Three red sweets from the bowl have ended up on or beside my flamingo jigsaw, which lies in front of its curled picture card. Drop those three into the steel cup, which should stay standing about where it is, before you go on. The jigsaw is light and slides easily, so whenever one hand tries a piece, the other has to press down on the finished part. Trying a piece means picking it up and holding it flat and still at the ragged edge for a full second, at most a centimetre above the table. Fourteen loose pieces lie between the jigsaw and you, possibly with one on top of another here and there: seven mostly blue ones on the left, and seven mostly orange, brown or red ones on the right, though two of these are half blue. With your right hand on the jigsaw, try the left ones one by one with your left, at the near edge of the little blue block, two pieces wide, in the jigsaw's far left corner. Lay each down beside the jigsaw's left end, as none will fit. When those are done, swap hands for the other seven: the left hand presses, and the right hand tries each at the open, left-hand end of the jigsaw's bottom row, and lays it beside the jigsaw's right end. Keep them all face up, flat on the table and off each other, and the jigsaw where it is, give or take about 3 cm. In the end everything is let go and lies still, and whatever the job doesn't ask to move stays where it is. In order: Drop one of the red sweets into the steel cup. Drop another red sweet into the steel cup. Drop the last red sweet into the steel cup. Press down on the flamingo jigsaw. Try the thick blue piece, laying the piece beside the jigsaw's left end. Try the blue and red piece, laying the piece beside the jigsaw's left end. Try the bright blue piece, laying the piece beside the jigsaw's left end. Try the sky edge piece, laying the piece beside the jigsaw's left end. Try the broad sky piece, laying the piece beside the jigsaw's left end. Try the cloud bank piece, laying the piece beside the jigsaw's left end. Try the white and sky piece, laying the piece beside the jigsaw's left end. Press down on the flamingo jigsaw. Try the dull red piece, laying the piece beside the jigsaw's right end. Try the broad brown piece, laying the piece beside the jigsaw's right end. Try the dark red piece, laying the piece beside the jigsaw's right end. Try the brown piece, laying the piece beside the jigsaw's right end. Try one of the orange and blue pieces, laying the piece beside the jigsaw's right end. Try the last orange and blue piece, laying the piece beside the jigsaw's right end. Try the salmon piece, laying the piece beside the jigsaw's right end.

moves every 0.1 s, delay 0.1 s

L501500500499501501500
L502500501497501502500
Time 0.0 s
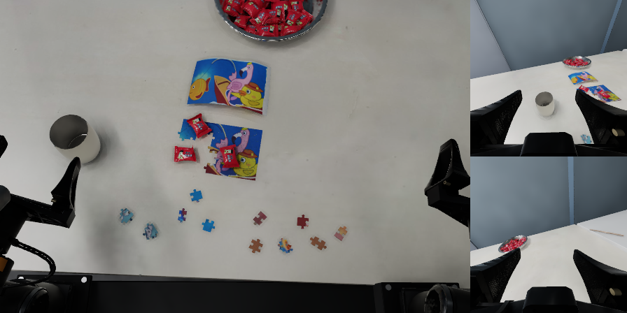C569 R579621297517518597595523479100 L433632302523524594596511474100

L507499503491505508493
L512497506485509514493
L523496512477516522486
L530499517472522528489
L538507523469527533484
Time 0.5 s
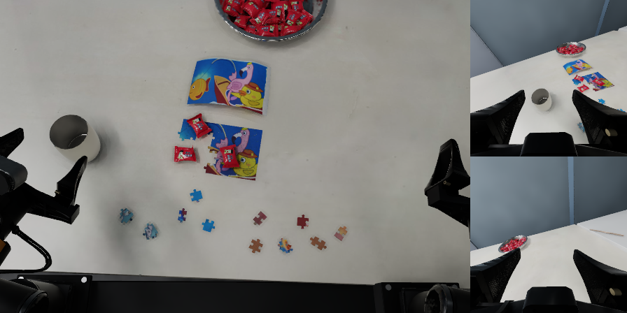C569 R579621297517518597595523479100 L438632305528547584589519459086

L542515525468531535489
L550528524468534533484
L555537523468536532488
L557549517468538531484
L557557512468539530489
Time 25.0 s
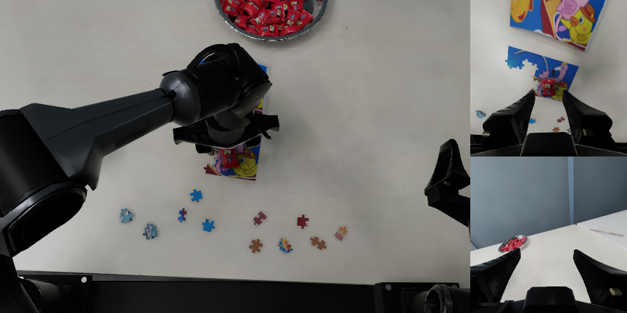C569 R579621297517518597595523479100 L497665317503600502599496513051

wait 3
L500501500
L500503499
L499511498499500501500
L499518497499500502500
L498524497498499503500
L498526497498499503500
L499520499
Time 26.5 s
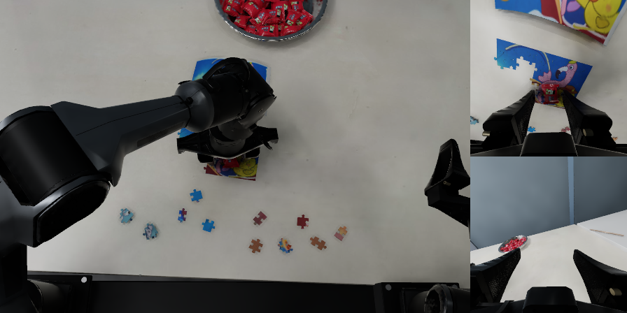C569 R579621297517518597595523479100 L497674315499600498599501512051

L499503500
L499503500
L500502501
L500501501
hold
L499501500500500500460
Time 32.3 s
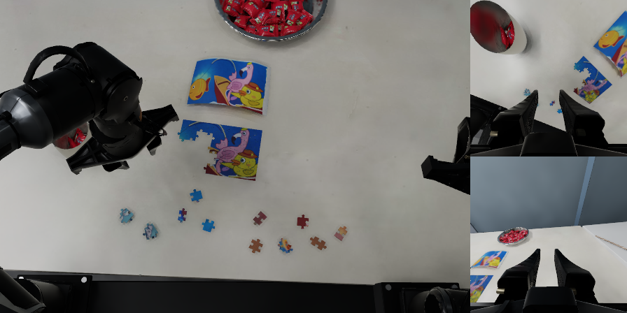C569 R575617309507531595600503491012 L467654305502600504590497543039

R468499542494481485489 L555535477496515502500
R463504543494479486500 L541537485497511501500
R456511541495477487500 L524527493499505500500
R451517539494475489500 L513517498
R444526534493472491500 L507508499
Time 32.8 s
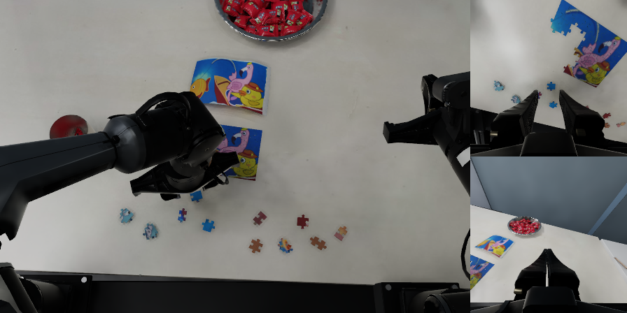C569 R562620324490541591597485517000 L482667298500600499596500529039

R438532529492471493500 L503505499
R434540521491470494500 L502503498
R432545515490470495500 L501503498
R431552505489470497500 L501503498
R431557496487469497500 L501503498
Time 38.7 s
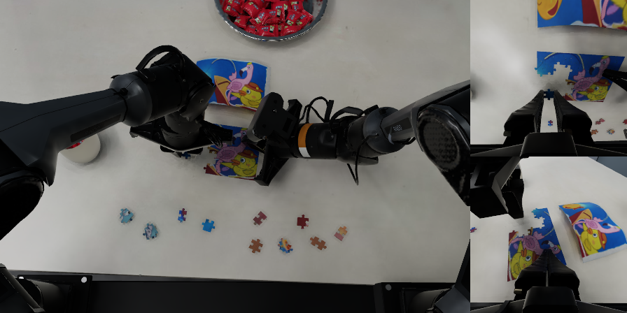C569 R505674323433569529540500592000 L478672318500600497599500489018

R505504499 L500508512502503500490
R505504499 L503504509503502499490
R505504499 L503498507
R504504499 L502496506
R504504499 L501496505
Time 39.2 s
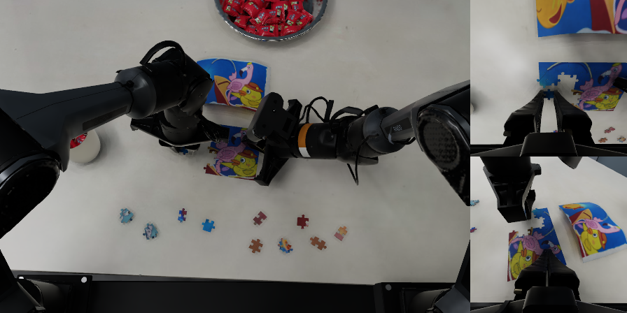C569 R505674323433569529540500592000 L477675320499600496599500486018

R505504499 L501496505
R505504499 L501497505
R505504499 L501497504
R504504499 L501497502
R504504499 L500497501
R504504499 L500497501
R505504499 L500497501
R505504499 L500497501
R505504499 L500498501
R504504499 L500498501
R504504499 L501498501
R505504499 L501498501
R505504499
R504504499
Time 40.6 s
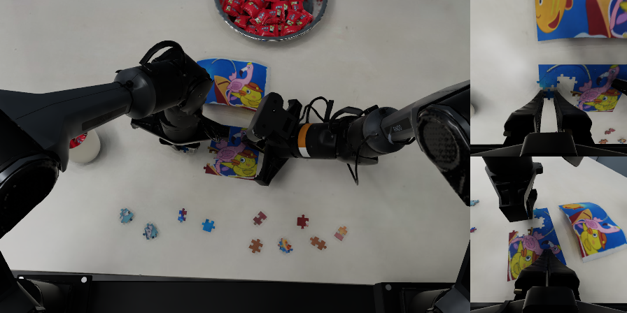C569 R505674323433569529540500592000 L477675322499600498599500485018

R504504498
R504504499
R504504499
R504504498
R504504498
R504504498
R504504498
R504504498
R504504499
R504504498
R504504498
R504504498
R504504498
R504504498
R504504498 L500499500
R504504498 L500497500
R504504498 L495492508
R504504498 L489488516
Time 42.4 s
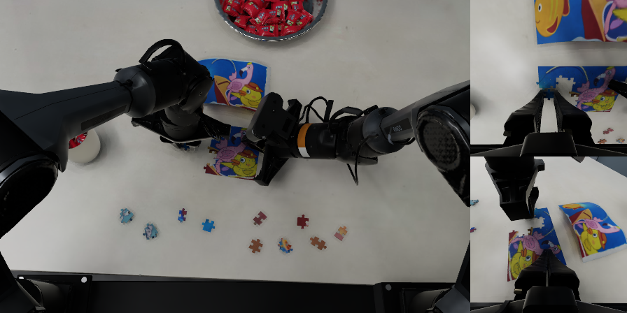C569 R505674323434569529540500592000 L478674323500600499599500485018

R504504498 L479491529
R504504498 L472495537
R504504498 L475507530
R504504498 L482516518497500502490
R504504498 L490517506497500502490
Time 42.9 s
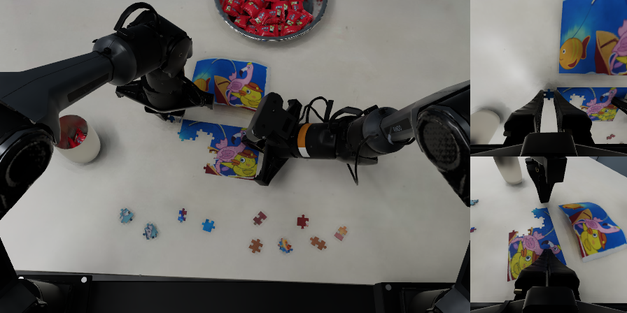C569 R505674323434569529540500592000 L470672335501600500599499485018

R504504498 L497514502
R504504498 L499508500
R504504498 L500504500
R504504498 L500504500
R504504498 L500504500
R504504498 L500504500
R504504498 L500504500
R504504498 L500504500
R504504498 L500503500
R504504498 L500503500
R504504498 L500503500
R504504498 L500503500
R504504498 L500503500
R504504498 L500503500
R504504498 L500502500
R504504498 L500502500
R504504498 L500502500
R504504498 L500502500
R504504498 L500502500500500500514
R504504498 L500502500500500500508
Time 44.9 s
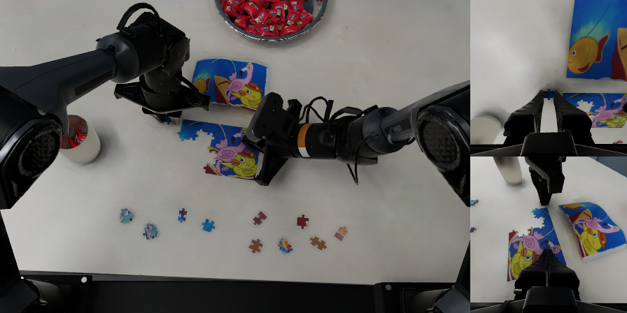C569 R505674323434569529540500592000 L469675336499600497599500486019

R504504498 L500502500
R504504498 L501502499
R504504498 L500502499
R504504498 L500502499
R504504498 L500498499
R504504498 L501494499
R504504498 L501483497
R504504498 L501472494
R504504498 L504470477
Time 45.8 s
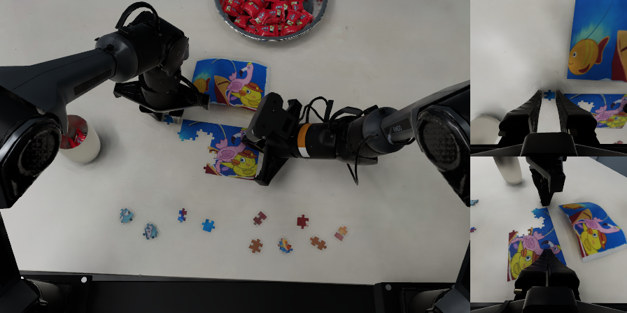C569 R505674323434569529540500592000 L468675336499600497599500485026

R504504498 L507470461
R504504498 L511479435500499500500
R504504498 L512487417499497501500
R504504498 L514491409499496501505
R504504498 L516492412500496499505
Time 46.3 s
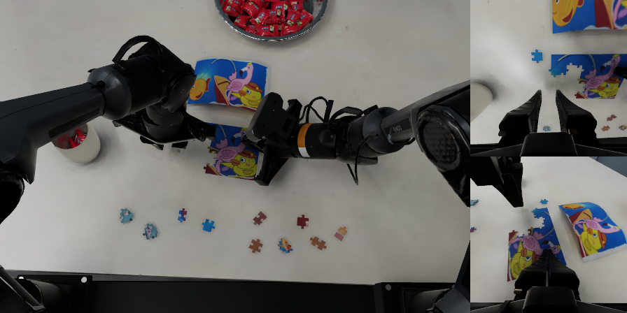C569 R505674323434569529540500592000 L472669315498600497599501485027

R504504498 L513493429501497499500
R504504498 L509494443501497499500
R504504498 L505497466501497499500
R504504498 L501500481
R504504498 L499500491
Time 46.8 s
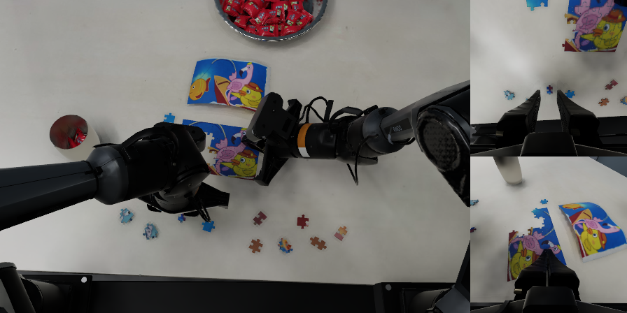C569 R505674323434569529540500592000 L477669291498600498599501486030

R504504498 L498498495
R504504498 L498496496
R504504498 L497495496
R504504498 L496495496
R504504498 L496495496
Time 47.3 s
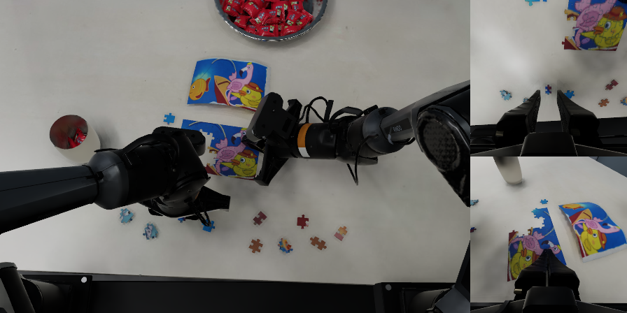C569 R505674323434569529540500592000 L478670290499600499599500487030

R504504498 L497496497
R504504498 L498497498
R504504498 L498498498
R504504498 L498499498
R504504498 L498500499
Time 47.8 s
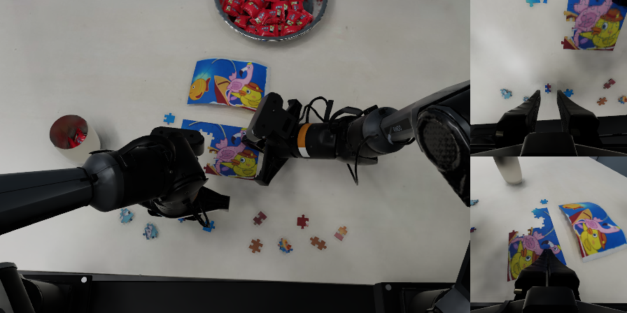C569 R505674323434569529540500592000 L478669290500600500599500488030

R504504498
R504504498
R504504498
R504504498
R504504498 L500501500
R504504498 L499503500
R504504498 L499509499
R504504498 L499514499
R504504498 L501519501
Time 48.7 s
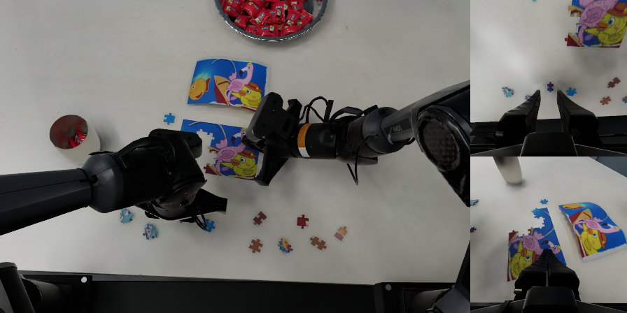C569 R505674323434569529540500592000 L476670289498600498599501488030

R504504498 L503521502
R504504498 L504516503
R504504498 L504511503
R504504498 L503506503
R504504498 L503504503
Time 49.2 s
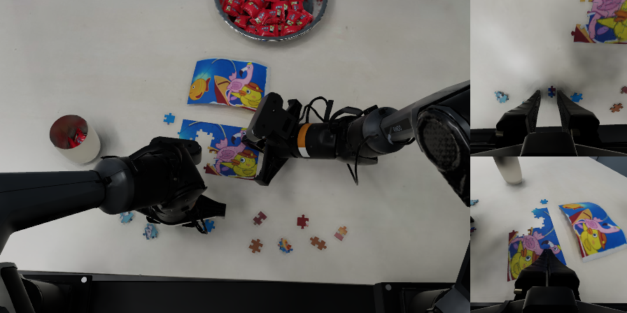C569 R505674323434569529540500592000 L476675288498600498599501488030

R504504498 L503503503
R504504498 L502504503
R504504498 L502504503
R504504498 L502503502
R504504498 L502503502
R504504498 L502503502
R504504498 L502503502500500499470
R504504498 L502503502500500499470
R504504498 L500500501500500500484
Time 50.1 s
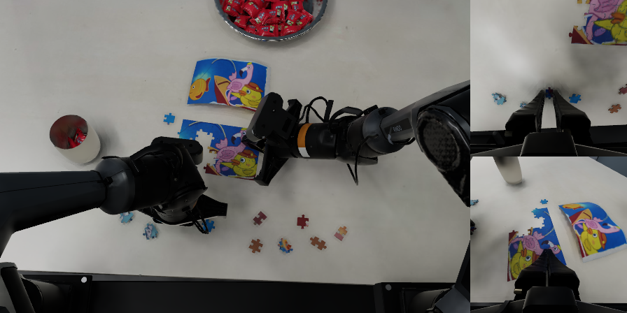C569 R505674323434569529540500592000 L477675289500600498599500488012

R504504498 L499497501500501501489
R504504498 L499487501500501501489
R504504498 L500477503500501500489
R504504498 L500474515
R504504498 L502476526
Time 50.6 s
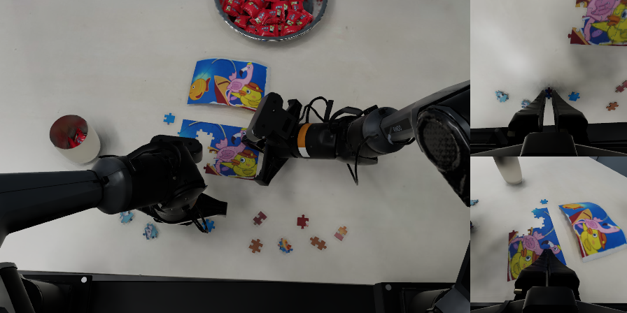C569 R505674323434569529540500592000 L477672290499600498599501488012

R504504498 L502483546
R504504498 L501490561500502500490
R504504498 L500495567500503501490
R504504498 L499496566500504501490
R504504498 L499499551500503501490
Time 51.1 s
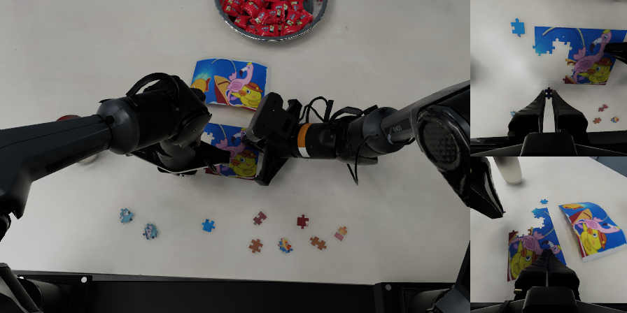C569 R505674323434569529540500592000 L478669310500600498599499488012

R504504498 L498502537
R504504498 L498509520
R504504498 L498514510
R504504498 L499512506
R504504498 L500508505
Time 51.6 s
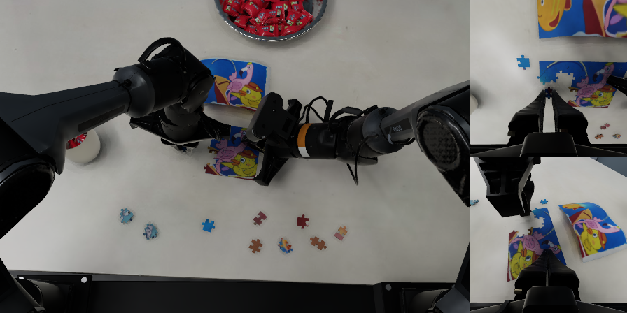C569 R505674323434569529540500592000 L478674321499600497599501487011

R504504498 L499503504
R504504498 L499500504
R504504498 L499499504
R504504498 L499498504
R504504498 L499498503
R504504498 L499498504
R504504498 L499498503
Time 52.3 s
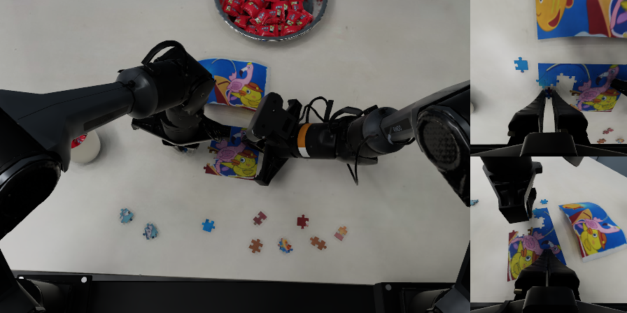C569 R505674323434569529540500592000 L477675321499600497599501486012

R504504498 L500498503
R504504498 L501498502
R504504498 L501499501
R504504498
R504504498
R504504498
R504504498
R504504498
R504504498
R504504498
R504504498
R504504498
R504504498
R504504498
R504504498
R504504498
R504504498
R504504498 L500497500
R504504498 L500495500
R504504498 L493491504
R504504498 L485487508
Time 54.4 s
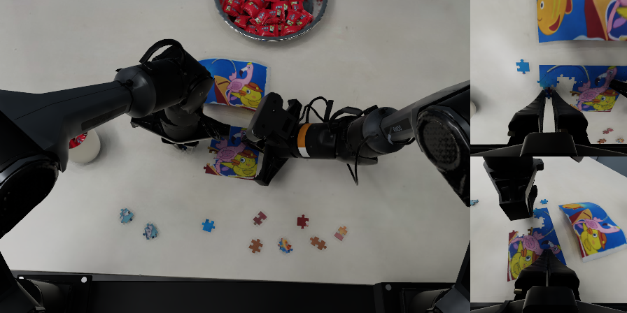C569 R505674323434569529540500592000 L477674322500600498599500486012

R504504498 L475490513
R504504498 L468495514
R504504498 L474505509
R504504498 L483514502
R504504498 L491516497497501501490
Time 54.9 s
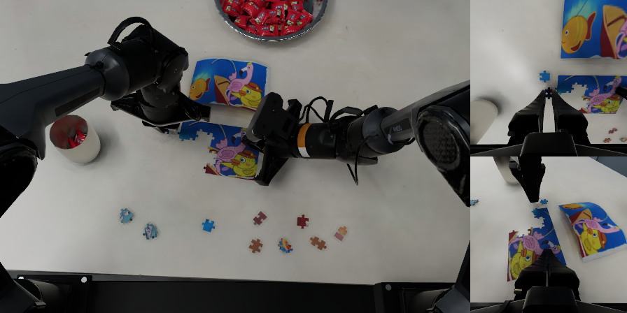C569 R505674323434569529540500592000 L468671329500600500599500486012

R504504498 L495516495497501501490
R504504498 L497512495
R504504498 L497509495
R504504498 L497508495
R504504498 L496508494
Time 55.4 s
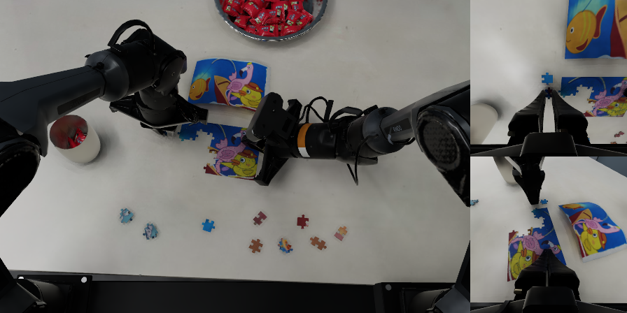C569 R505674323434569529540500592000 L468674329500600499599499485012

R504504498 L496507494
R504504498 L497506495
R504504498 L499503497
R504504498 L500502499
R504504498
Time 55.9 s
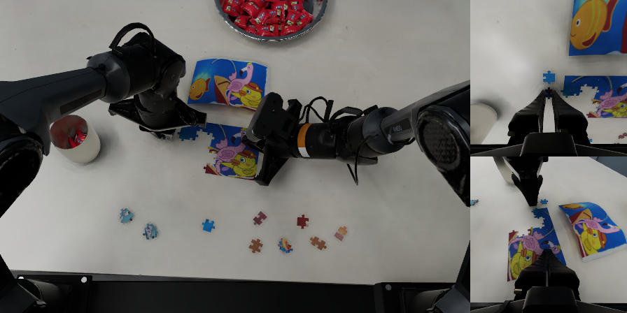C569 R505674323434569529540500592000 L467675327499600498599500485012

R504504498
R504504498
R504504498
R504504498
R504504498 L500499500500500500514
R504504498 L500500500500500500507
R504504498
R504504498
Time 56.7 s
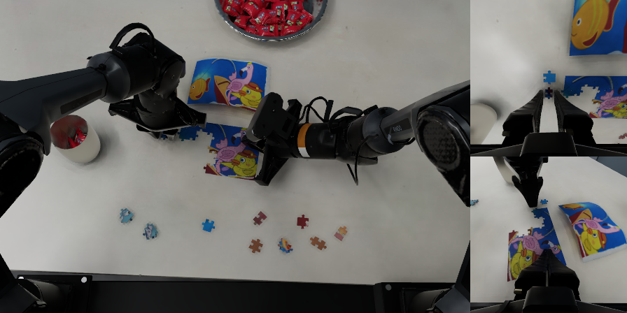C569 R505674323434569529540500592000 L467675327499600497599500485019

R504504498
R504504498
R504504498
R504504498 L500496500
R504504498 L500492500
R504504498 L501482498500502500500
R504504498 L502471498501503500500
R504504498 L505471489501515499500
R504504498 L507476480501525499500
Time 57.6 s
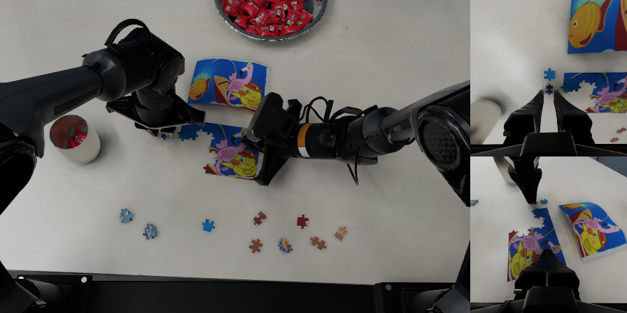C569 R505674323434569529540500592000 L467670327499600498598500481019

R504504498 L512486463500543500500
R504504498 L514494451499554501500
R504504498 L516497446500563501506
R504504498 L518497446501567499506
R504504498 L519497448501568498507
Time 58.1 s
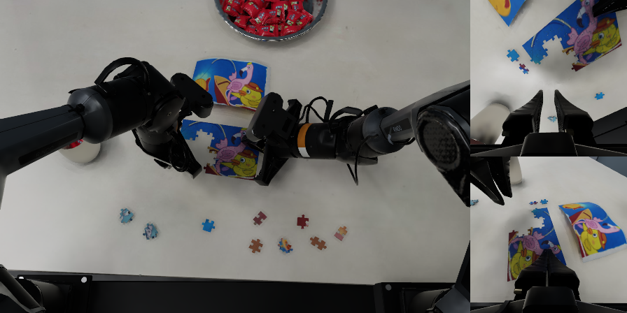C569 R505674323434569529540500592000 L471667310497600496567499426022

R504504498 L519497450501568498500
R504504498 L519498457501562498506
R504504498 L519498463501555499500
R504504498 L519498473501539499506
R504504498 L519497480500526499500
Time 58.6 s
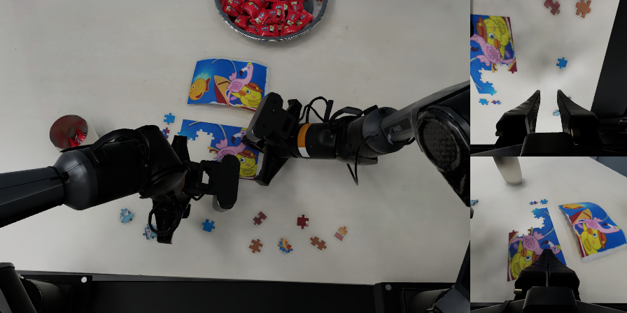C569 R505674323434569529540500592000 L478666291496600499479498402033

R504504498 L518497485500513498505
R504504498 L519498487500506498500
R504504498 L520497489
R504504498 L520498491
R504504498 L517499495
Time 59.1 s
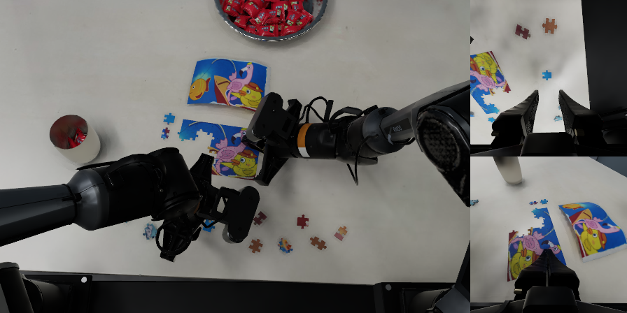C569 R505674323434569529540500592000 L484666285497600499467498406037

R504504498 L514500498
R504504498 L510502500
R504504498 L507504501
R504504498 L506504501
R504504498 L505503501
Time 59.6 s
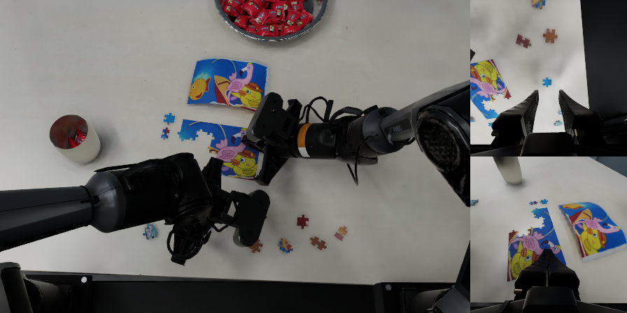C569 R505674323434569529540500592000 L487668285496600498467497406037

R504504498 L504501501
R504504498 L503500500
R504504498 L503500500
R504504498 L503500500
R504504498 L503500500
R504504498 L502500500
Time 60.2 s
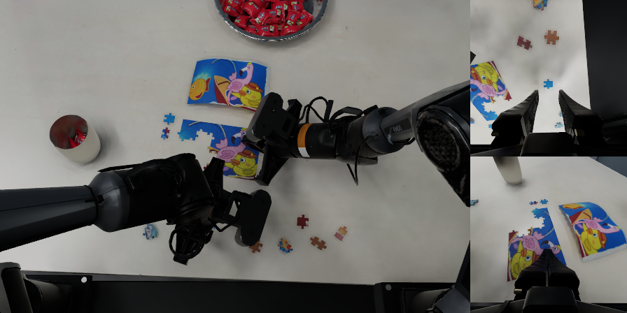C569 R505674323434569529540500592000 L487669285497600498468498405037

R504504498 L502499500
R504504498
R504504498
R504504498
R504504498
R504504498
R504504498
R504504498 L501501500
R504504498 L502503500
R504504498 L503509500
R504504498 L504514501
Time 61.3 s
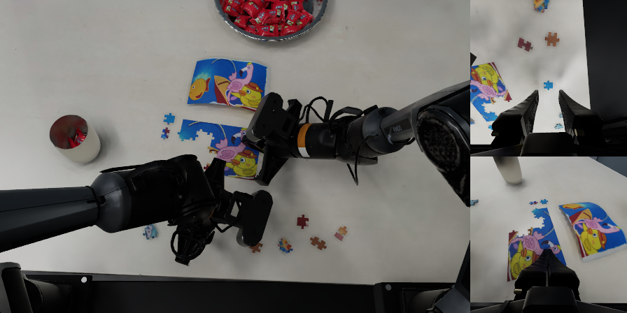C569 R505674323434569529540500592000 L488669285497600499468498405037

R504504498 L503518501
R504504498 L501519500
R504504498 L498516499
R504504498 L496512499
R504504498 L495507499
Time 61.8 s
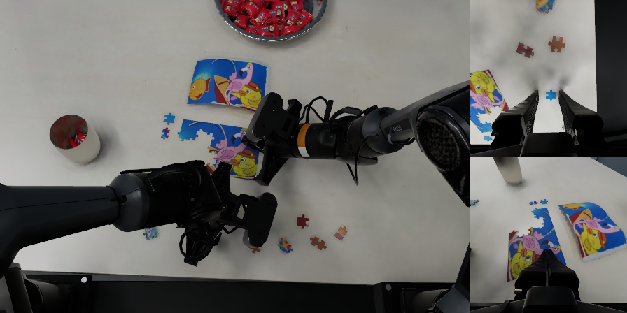C569 R505674323434569529540500592000 L490675285499600499468498405037

R504504498 L495505499
R504504498 L494504499
R504504498 L494504498
R504504498 L494504498
R504504498 L495503499
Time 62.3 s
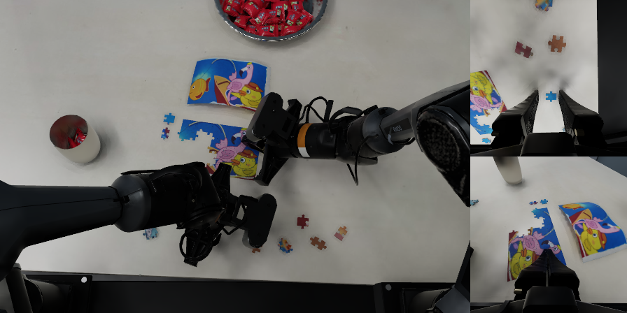C569 R505674323434569529540500592000 L490675285499600499468498405037

R504504498 L495503499
R504504498 L496503499
R504504498 L496503499500500501463
R504504498 L496502499500500502463
R504504498 L497498499500500501478
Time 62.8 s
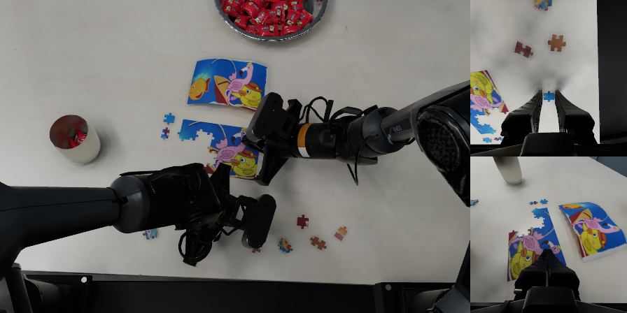C569 R505674323434569529540500592000 L490675286499600499468499405020

R504504498 L497495499499500501482
R504504498 L496485499499499501482
R504504498 L496475499499499501482
R504504498 L490473502500489500490
R504504498 L487475505501480499490
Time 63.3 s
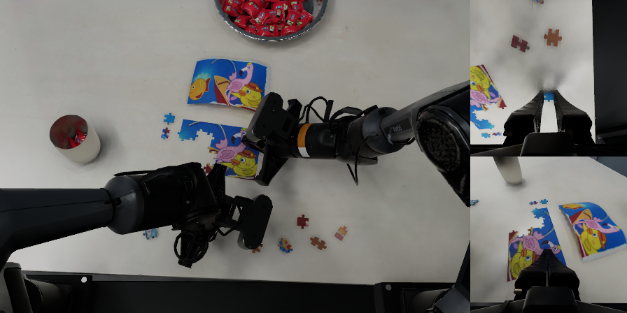C569 R505674323434569529540500592000 L487672285496600498470497405018

R504504498 L477482512501462498490
R504504498 L467488516501450498490
R504504498 L464492526501440499490
R504504498 L468493533501435499490
R504504498 L482492547502433499490
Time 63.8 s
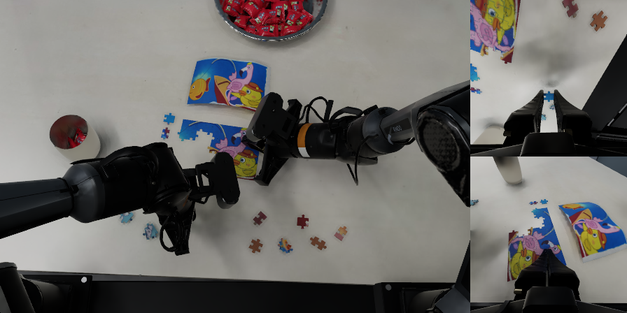C569 R505674323434569529540500592000 L474669292497600497538498407018

R504504498 L493492557502432499490
R504504498 L506492565503437498490
R504504498 L512492568503441498490
R504504498 L515495557502455499490
R504504498 L516497545501467499490
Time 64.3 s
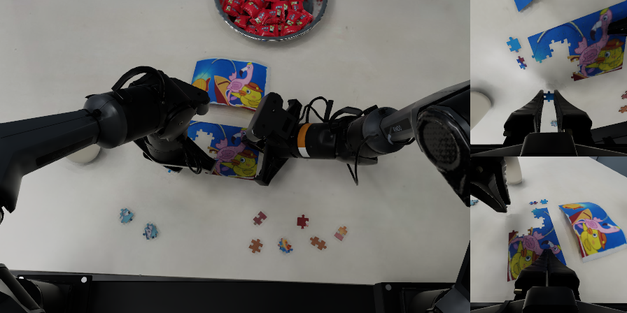C569 R505674323434569529540500592000 L473670313498600497593501463018

R504504498 L513504527501481499490
R504504498 L510510515501490498490
R504504498 L507508508501496498490
R504504498 L507504508502498497490
R504504498 L507499508502499497490
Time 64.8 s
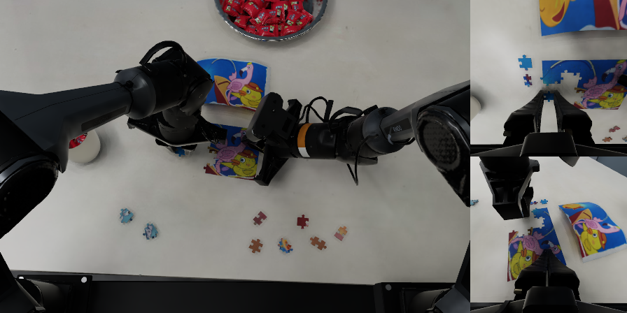C569 R505674323434569529540500592000 L475675320496600496599503483018

R504504498 L506496507502499497490
R504504498 L506496507502499497490
R504504498 L506496507502499497490
R504504498 L506496507502499497490
R504504498 L506496507502499497490
R504504498 L506496506502499497490
R504504498 L505496505
R504504498 L504496503
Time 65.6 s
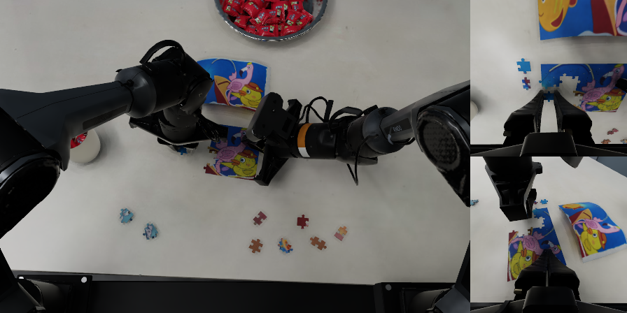C569 R505674323434569529540500592000 L476675321498600497599502484018

R504504498 L502497501
R504504498 L502497501
R504504498 L501498500
R504504498
R504504498
